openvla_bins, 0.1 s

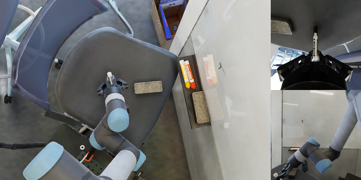R -106 -44 1362, -16 -55 82, -97 25 -3, 17. Camera 1410, 0 -14 -99

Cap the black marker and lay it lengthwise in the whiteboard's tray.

129 132 128 135 125 125 0
